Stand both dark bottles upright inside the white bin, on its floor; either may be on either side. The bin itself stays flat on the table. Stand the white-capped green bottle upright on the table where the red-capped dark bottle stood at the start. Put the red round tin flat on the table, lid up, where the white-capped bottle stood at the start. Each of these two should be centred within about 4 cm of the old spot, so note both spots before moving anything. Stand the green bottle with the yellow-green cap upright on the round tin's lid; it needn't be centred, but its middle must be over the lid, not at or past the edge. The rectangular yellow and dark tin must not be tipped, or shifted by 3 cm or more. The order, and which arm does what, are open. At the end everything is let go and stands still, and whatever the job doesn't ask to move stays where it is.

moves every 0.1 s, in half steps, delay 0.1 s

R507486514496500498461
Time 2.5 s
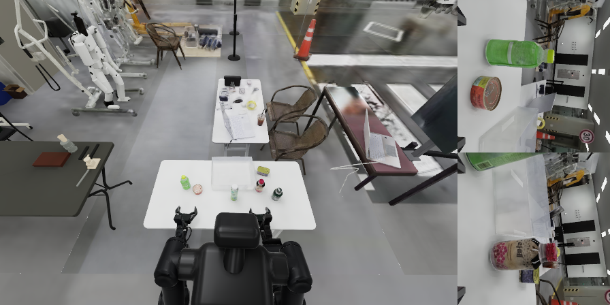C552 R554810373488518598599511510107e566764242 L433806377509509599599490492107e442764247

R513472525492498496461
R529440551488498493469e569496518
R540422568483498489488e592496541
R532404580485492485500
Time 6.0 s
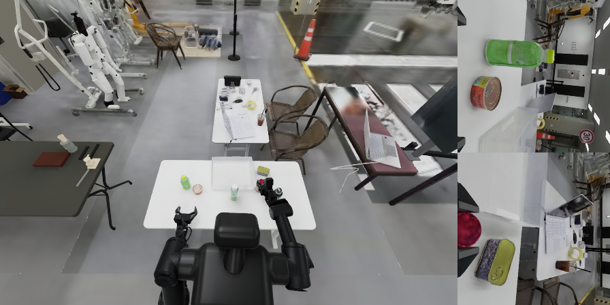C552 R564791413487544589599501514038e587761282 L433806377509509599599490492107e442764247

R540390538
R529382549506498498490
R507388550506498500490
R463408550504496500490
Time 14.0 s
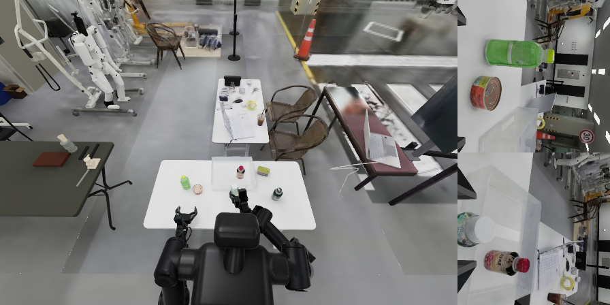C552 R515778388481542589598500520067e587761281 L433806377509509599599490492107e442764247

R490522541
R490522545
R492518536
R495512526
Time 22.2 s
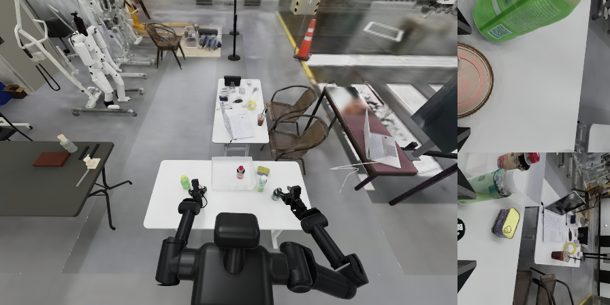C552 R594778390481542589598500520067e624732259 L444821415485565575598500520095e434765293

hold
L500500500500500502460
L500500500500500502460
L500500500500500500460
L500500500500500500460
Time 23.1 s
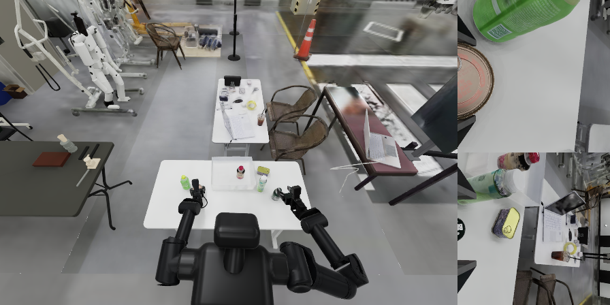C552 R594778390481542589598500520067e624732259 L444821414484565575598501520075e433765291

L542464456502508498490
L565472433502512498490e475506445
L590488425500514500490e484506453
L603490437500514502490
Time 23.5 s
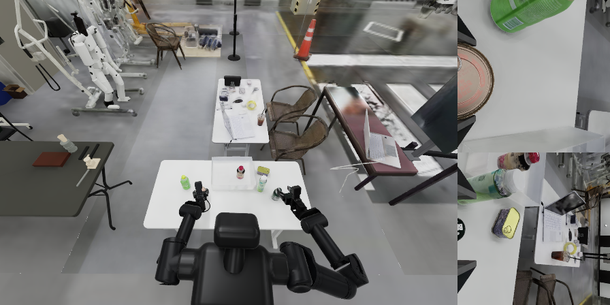C552 R594778390481542589598500520067e624732259 L455815403489564576599501514075e433767285

L620490454500514498490
L624492467500514498490
L627496481500514500490e527502523
L628498491500514498490e526498537
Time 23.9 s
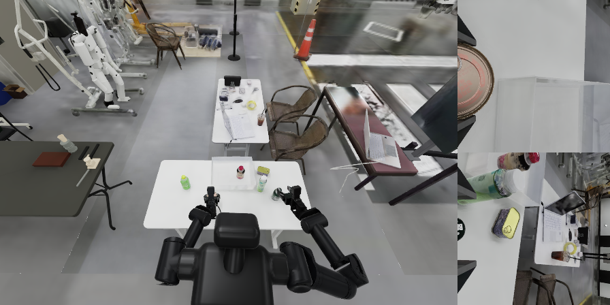C552 R594778390481542589598500520067e624732259 L480814395496565576600500505075e438768283

L624500504502514500490
L627500509502512500490
L619502516500512498490
L609502520500512498490e543484562
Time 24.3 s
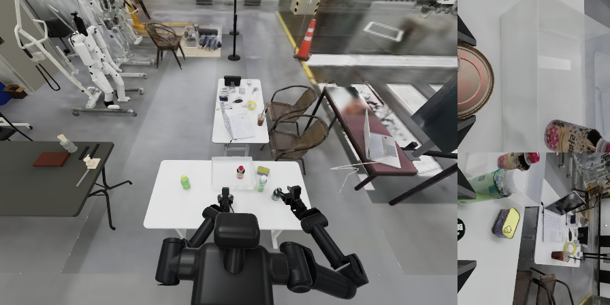C552 R594778390481542589598500520067e624732259 L504816396503565576600500496075e446767291

L573510518502508500490e519484555
L537516516
L512514507
L508502502
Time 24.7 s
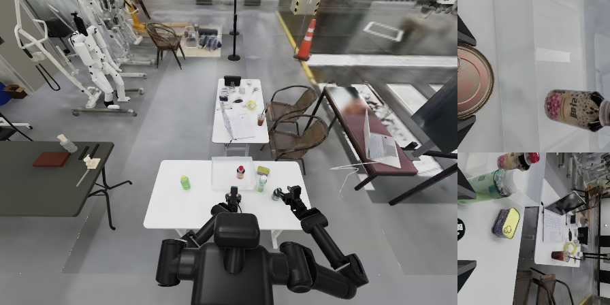C552 R594778390481542589598500520067e624732259 L513819399504564576600501493075e451765297

L506496502
L506496502
L506496502
L506496502
L504498502
Le492498506
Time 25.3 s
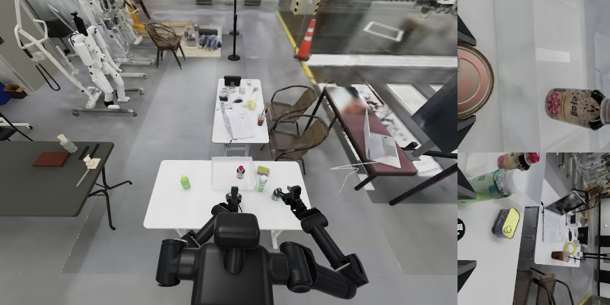C552 R594778390481542589598500520067e624732259 L514818399505564577600500493075e451765298

hold
L494500502
L494502500
L494502500
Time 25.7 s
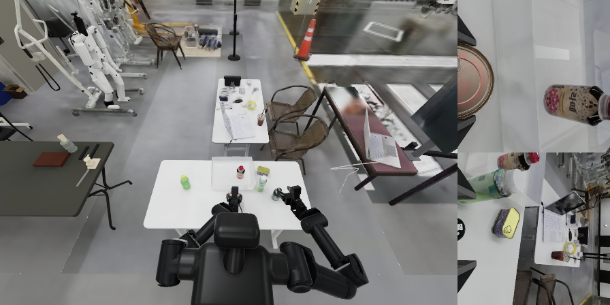C552 R594778390481542589598500520067e624732259 L514818399506564577600500492075e451764299

L494502500
L494502500
L494502500
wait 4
L500506500
L500512500
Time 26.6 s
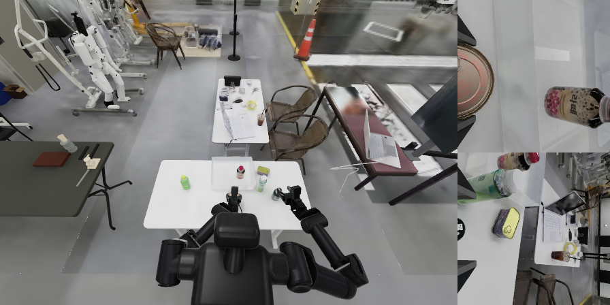C552 R594778390481542589598500520067e624732259 L514819399505564577600500493075e451764299

L504508500
L508506500e483492523
L508510502e479490527
L496508504
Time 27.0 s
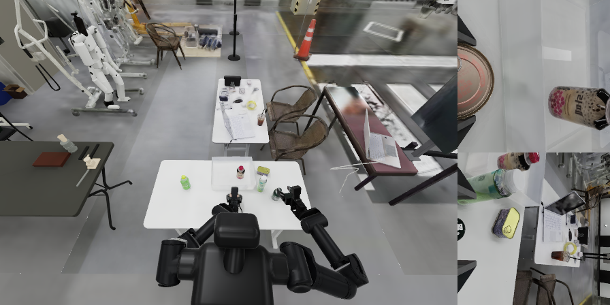C552 R594778390481542589598500520067e624732259 L514821399505564577600500493075e450764301

hold
hold
hold
hold
R503518478 L500502498498502500521
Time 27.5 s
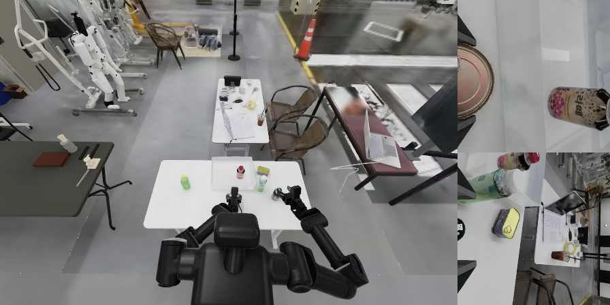C552 R594778390481542589598500520067e624732258 L514821399505564577600500493075e449763302

R508534458 L500502498498502500521
R507552448 L500500500500500500518
R507554452 L504496502500500498505e489492517
R501546482 L499478482e468496510
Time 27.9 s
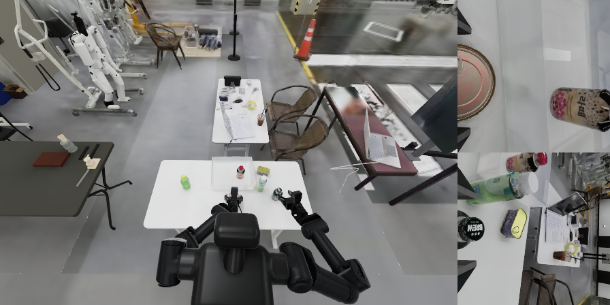C552 R595784382481542589598500521067e623732255 L515822398506565576600499493095e446763302

R497536512 L490460468
R495512518 L476446467506502500500
R496502508 L459442474506502500500
L414452494510502499500
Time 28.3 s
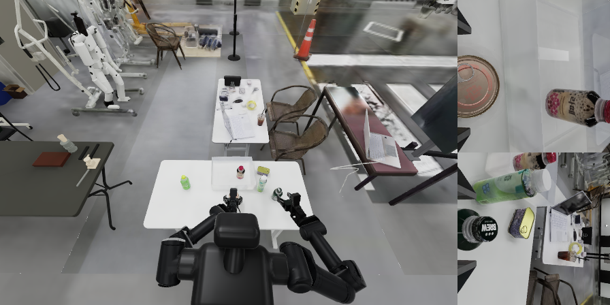C552 R595788384481542589598500520067e621735255 L509812393506563577600500492095e436762300

L381458514514500497500
L359468523512500499500
L361468527512500499500
L369470529514500499500
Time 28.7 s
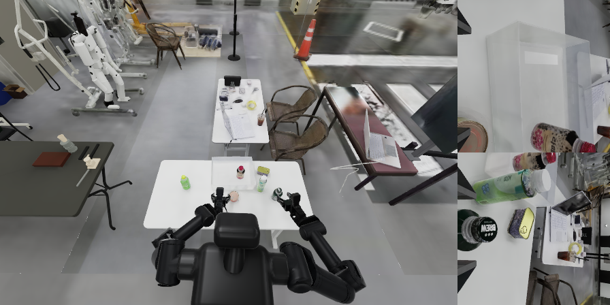C552 R595789384481542589598500520067e621735255 L483805397506556583600500492095e417759296

L381476524512500497500
L415484514508500498500
L442488511506500500500
L480492503
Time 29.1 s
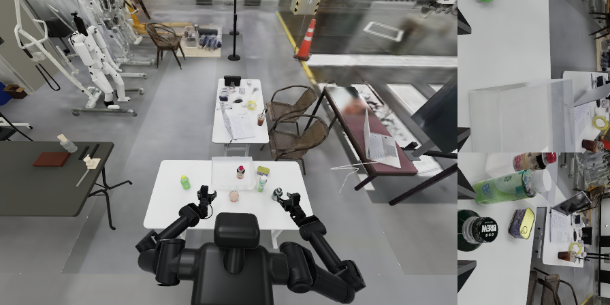C552 R595789384481542589598500520067e621735255 L464801400505550586600501493095e404753292

L494494502
L506496502
L506496502
L506496502
L504496502
L504496502
L506496502
L506496502
L504496502
L504496502
L506496502
L506496502
L504496502
L504496502
L506496502
L506496502
L504496502
L504496502
L506496502
L506496502
L504496502
L504496502
L506496502
L506496502
R497508516 L504496502
R494516532 L504496502
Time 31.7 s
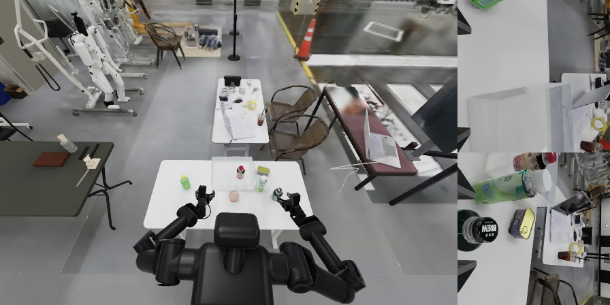C552 R595790385482543588598500520067e620737257 L463801400505550586600501493095e403752292

R488518547 L506496502
R489516553 L506496502
R490512543 L504496502
R494508532 L504496502
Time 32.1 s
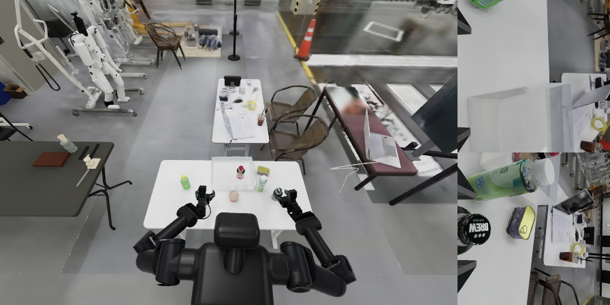C552 R593794393482543589598500520067e617741262 L463801400505550586600501493095e403752292

R497504516 L506496502
R498500506 L506496502
L504496502
L504496502
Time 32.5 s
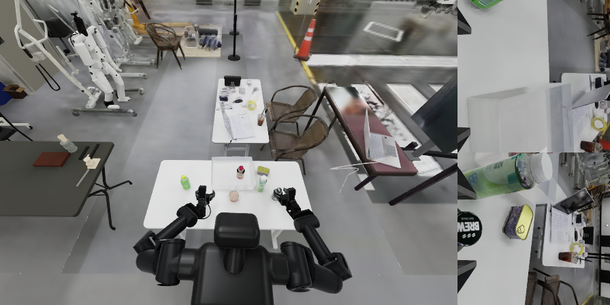C552 R593794395481542589598500520067e616743265 L463801400505550586600501493095e403752292

L506496502
L506496502
L504496502
L504496502
L506496502
L506496502
L504496502
L504496502
L506496502
L506496502
L504496502
L504496502
L506496502
L506496502
L504496502
L504496502
L506496502
L506496502
L504496502
L504496502
L506496502
R500498500500500500460 L506496502
R500498500500500500460 L504496502
R500500500500500500460 L504496502
R500500500500500500461 L506496502
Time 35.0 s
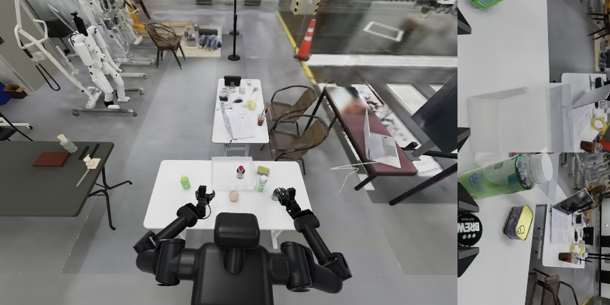C552 R593794395481542589598500520039e616743265 L463801400505550586600501493095e403752292

R500500500500500500461 L506496502
R500500500500500500461 L504496502
R486478495 L504496502
R471458489 L506496502
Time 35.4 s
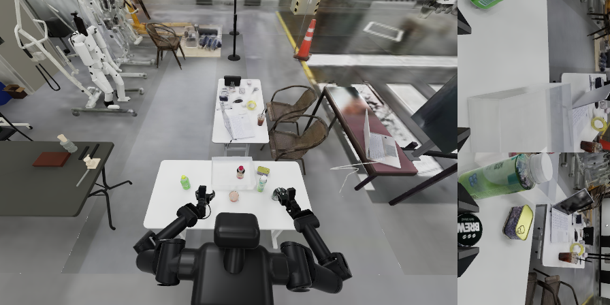C552 R592794395482543588598501520039e616743264 L463801400505550586600501493095e403752292

R435438483 L506496502
R409432479 L504496502
R387432482 L504496502
R383434490 L506496502
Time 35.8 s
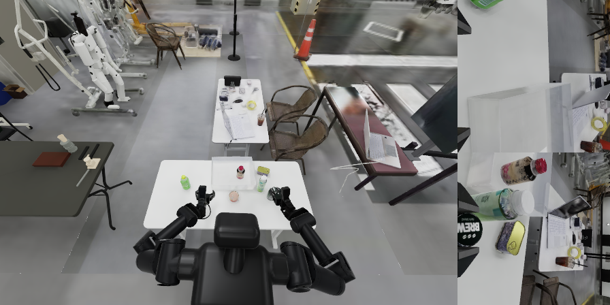C552 R576783391483544588598500519039e616743265 L463801400505550586600501493095e403752292

R380432508 L506496502
R381430524504496502490 L504496502
R384432544506496502490 L504496502
R385434556506496502490 L506496502
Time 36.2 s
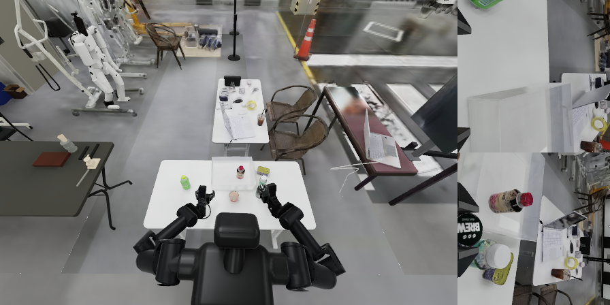C552 R553773394482544588598500520039e608749274 L463801400505550586600501493095e403752292

R389444570 L506496502
R394452580 L504496502
R398464585e405518601 L504496502
R398474587e403506595 L506496502
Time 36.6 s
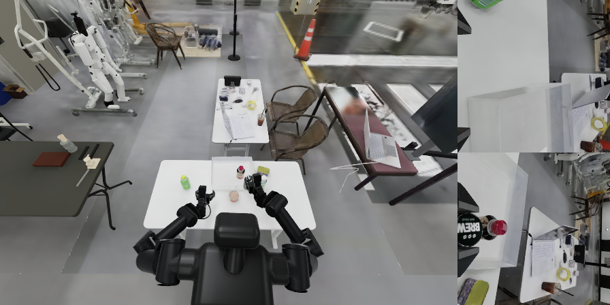C552 R530766411481543588598499521039e590754295 L463801400505550586600501493095e403752292

R400496585 L506496502
R404510585 L504496502
R410540571 L504496502
R415562559 L506496502
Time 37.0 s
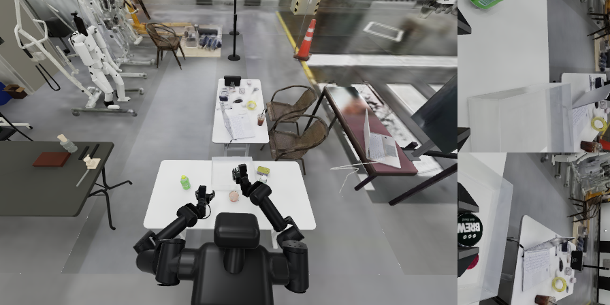C552 R514769425481542589598500521039e575754307 L463801400505550586600501493095e403752292

R436590535498502500490 L506496502
R453598520e459492520 L504496502
R476578507e485490515 L504496502
R494552504 L506496502
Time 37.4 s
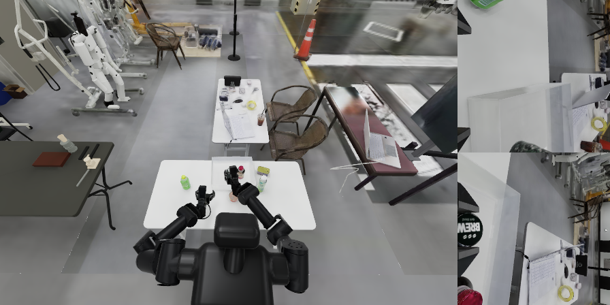C552 R504788429482543588598500520039e565753312 L463801400505550586600501493095e403752292

R498516506 L506496502
L504496502
R498490502 L504496502
R498492502 L506496502
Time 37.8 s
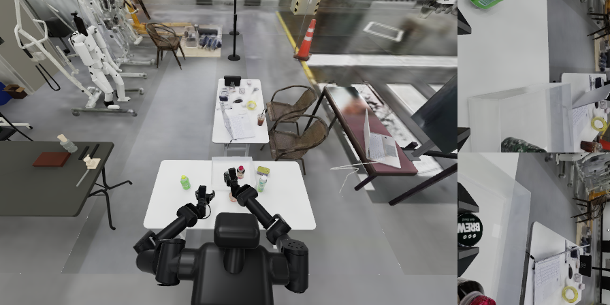C552 R503791430482543588598500520039e564753312 L463801400505550586600501493095e403752292

R500492502 L506496502
R500494502 L504496502
R500494502 L504496502
R500494502 L506496502
R500494502 L506496502
R500494502 L504496502
R500494502 L504496502
R500496502 L506496502
L506496502
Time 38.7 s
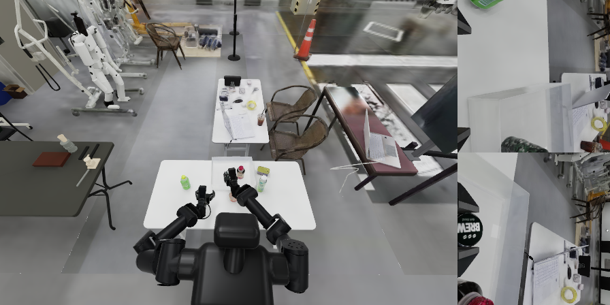C552 R503790430482543589598500520039e564753312 L463801400505550586600501493095e403752292

L504496502
L504496502
L506496502
L506496502
L504496502
L504496502
L506496502
L506496502
L504496502
L504496502
L506496502
L506496502
R500506500 L504496502
R500512500 L504496502
R500510498 L506496502
R498512496e511492509 L506496502
R498516496e511490511 L504496502
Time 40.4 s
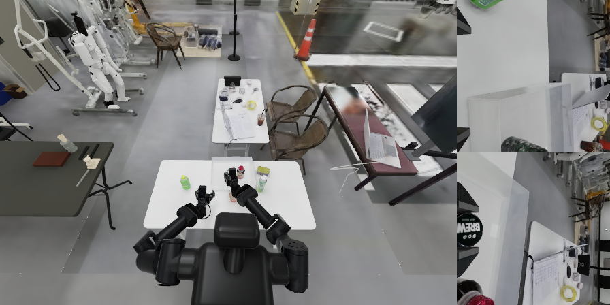C552 R503792430482542589598501520039e564752313 L463801400505550586600501493095e403752292

R502514500 L504496502
R504506500 L506496502
L506496502
L504496502
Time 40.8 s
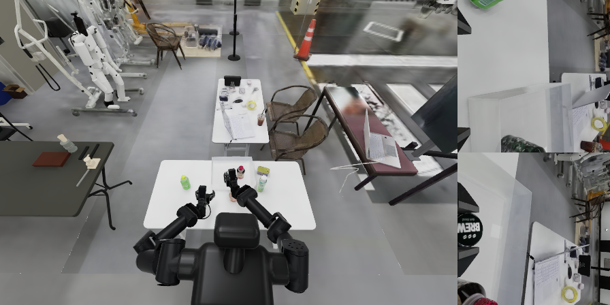C552 R503793430482542589598500520039e565751314 L463801400505550586600501493095e402752292

L504496502
L506496502
L506496502
L504496502
L504496502
L506496502
L506496502
L504496502
L504496502
L506496502
L506496502
L504496502
L504496502
L506496502
L506496502
L504496502
L504496502
L506496502
L506496502
L504496502
L504496502
L506496502
R500500500500500500529 L486488503502502498467
R500500500500500500529 L466480506502502498467
R500500500500500500526 L429464512504502500476
R502502500500500500509 L407452515508502500494
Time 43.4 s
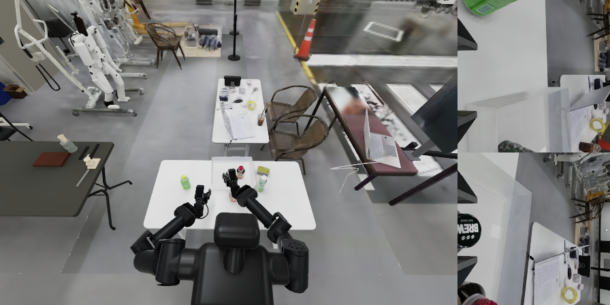C552 R503793430481542589598500520065e567751313 L456798401506550587600500493063e397748290

R509494478e534498496 L389446516508500500500
R518484453e559504483 L388450512506502500500
R548482421 L393450516508502502500
R573488394 L399454515508500502500e459448478
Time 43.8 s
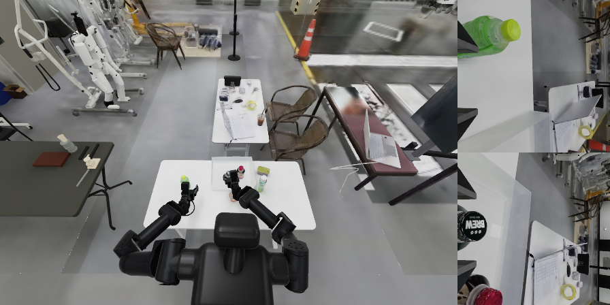C552 R507788422481541589598500520067e577752309 L434787405506545589600500493063e387737287

R596504385 L423468514e475466483
R600506389 L441480515
R605508392 L471494522502502498500
R607508394 L487502529
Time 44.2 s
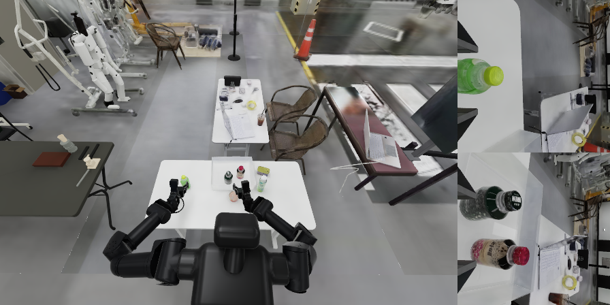C552 R527788400481541589598500521067e599750292 L421783408506543590600501493063e382731285

R603510401 L501502520
R595512407e577452410 L504498508
R568512430e551462433 L506498502
R546512452 L506500500
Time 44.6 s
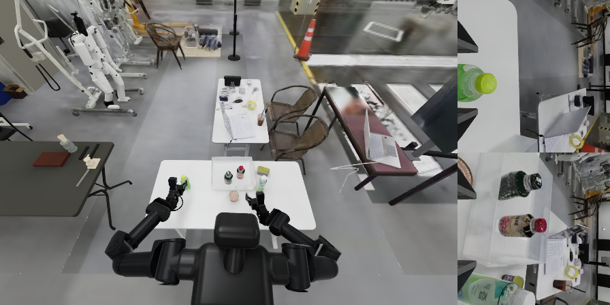C552 R546788383481542589598500520067e615743277 L420784410506542590600500494063e383732286

R521506477 L506500500
R507506490 L506500500
R500502498 L506500500
L506500500
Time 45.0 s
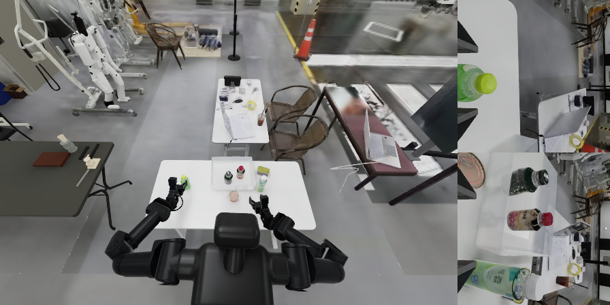C552 R548789381481542589598500520067e618740273 L420784410506542590600500493063e383732286

L504500500
hold
hold
R502504498
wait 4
L503508516
L506516532
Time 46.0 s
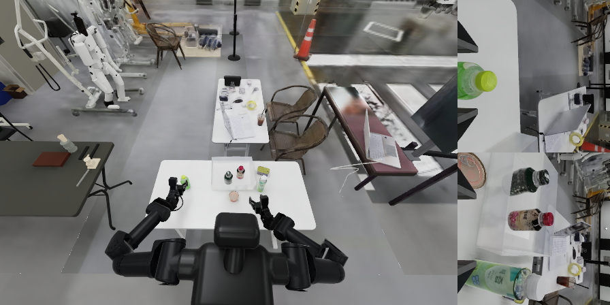C552 R548789381481542589598500520067e618740273 L421785411507542590600500492062e385734287

L506518544
L505518550
L504512542
L504508530
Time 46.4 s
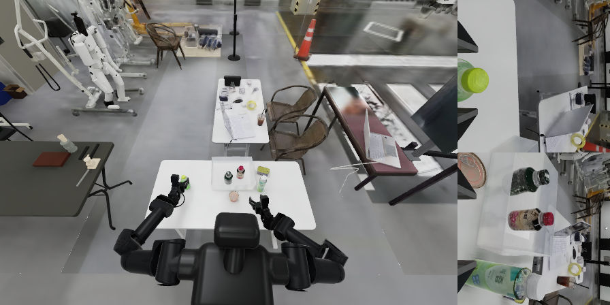C552 R548789381481542589598500520067e618740273 L422789419507543590600500492062e389739292

L501502516
L500500506
hold
hold
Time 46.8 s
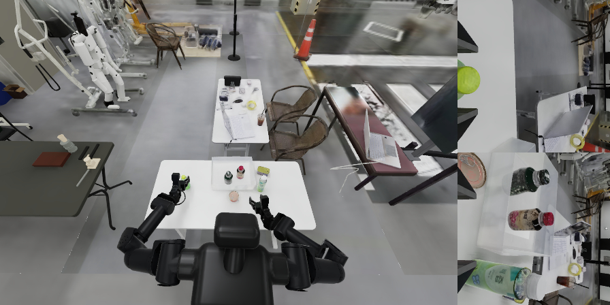C552 R548789381481542589598500520067e618740273 L422789421507542590600500493062e391740294

hold
hold
L500500500500500500460
L500500500500500500460
L500500500500500500460
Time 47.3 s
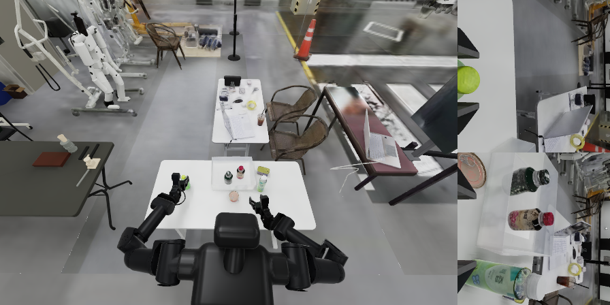C552 R548789381481542589598500520067e618740273 L422789421507542590600500493031e391740294

L500500500500500500469
L500500500500500500471
L500500500500500500471
L500500500500500500471
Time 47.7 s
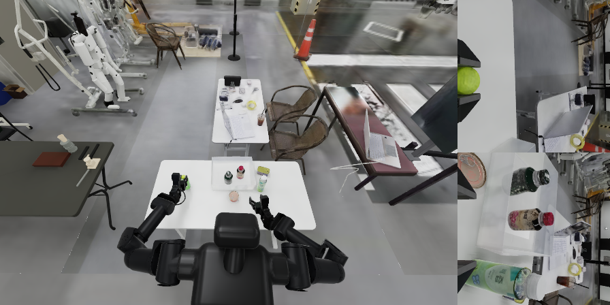C552 R548789381481542589598500520067e618740273 L423789421507543590600500492030e390739293

L510484493
L517470487
L548460469
L572456456
L597466443
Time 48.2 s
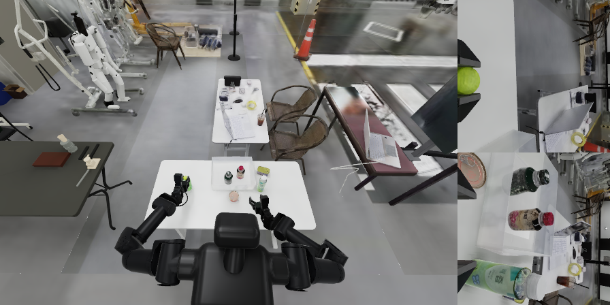C552 R548789381481542589598500520067e618740273 L432784415507543590600500493030e390739292

L599474441
L605476442
L605474444
L610472452
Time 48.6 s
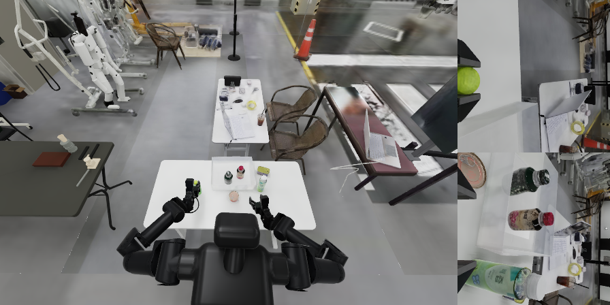C552 R548789381481542589598500520067e618740273 L454780402506544590600501493030e394745290

L612472456e554552503
L617470470e569558512
L619472478
L620472490
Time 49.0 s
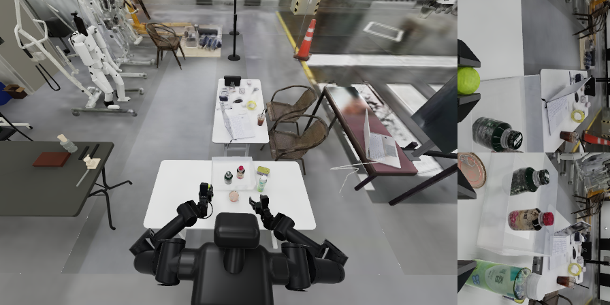C552 R548789381481542589598500520067e618740273 L474778395507544590600501492030e405753292

L622472498
L620476506
L619480510
L611488514
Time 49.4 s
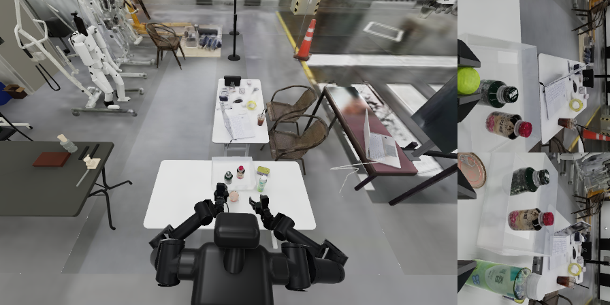C552 R548789381481542589598500520067e618740273 L502775396507543590600500492030e425760300

L601494515
L567506511
L536512508
L510508505
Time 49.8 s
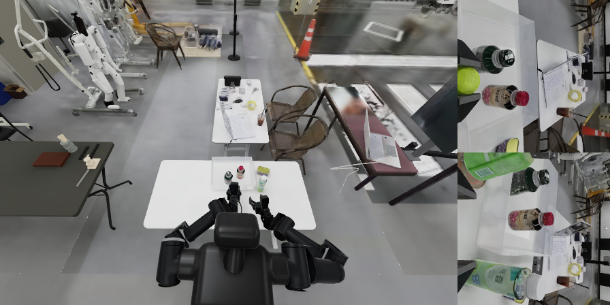C552 R548789381481542589598500520067e618740273 L513778397507543590600500492030e436762303

L504498504
L500490504
L500490504
L500490504
L500490504
L500492504
L500492504
L500494502
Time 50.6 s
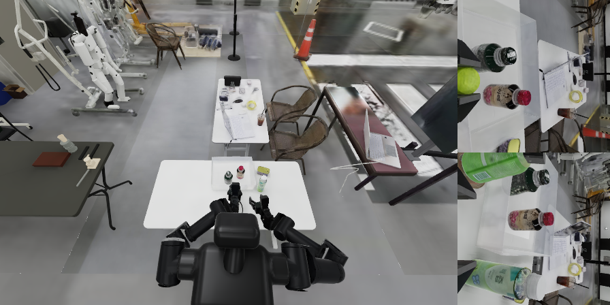C552 R548789381481542589598500520067e618740273 L514778397507543590600500492030e437762303

L498494502
L498494502
L500494502
L500494502
L498494502
L498494502
L498494502
L498494502
L498494502
L498496502
L498496502
hold
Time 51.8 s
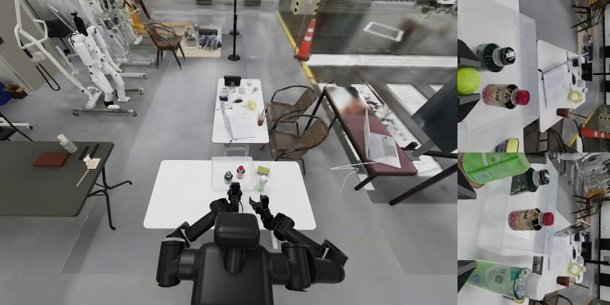C552 R548789381481542589598500520067e618740273 L514777397507542590600500492030e437762303

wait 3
L500506502
L500512502
L502512500
L504514496
L504516496e491494511
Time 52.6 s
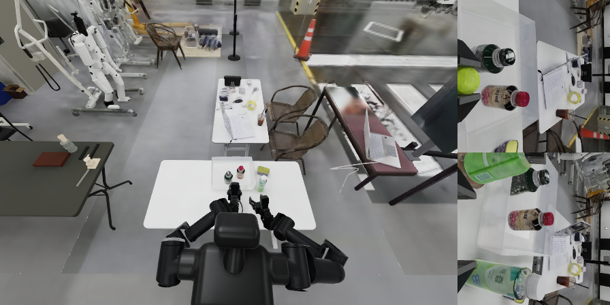C552 R548789381481542589598500520067e618740273 L514779398507542590600499493030e437762304

L504514496e489492515
L498508500
L496502502
L496504498
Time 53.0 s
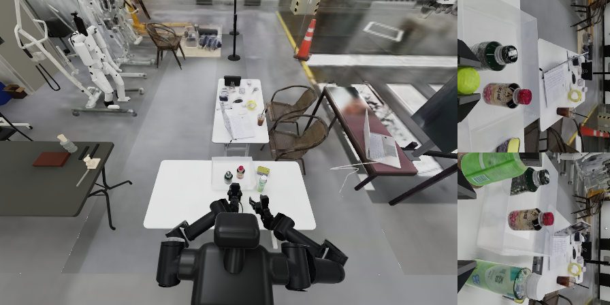C552 R548789381481542589598500520067e618740273 L514780398508542590600499492030e436761305

L498504498
L498504498
hold
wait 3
L500502498500500502533
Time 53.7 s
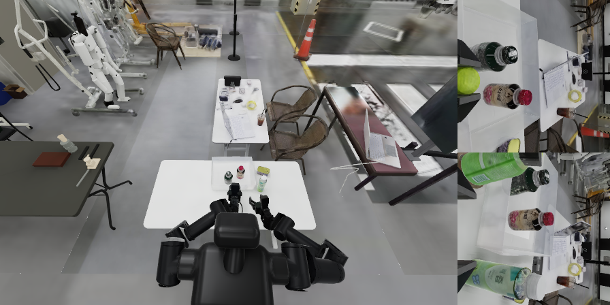C552 R548789381481542589598500520067e618740273 L514780398507542590600500492032e436761305

L500502500500500500533
L498502500500500500528
L500504498498500502509
L500504498
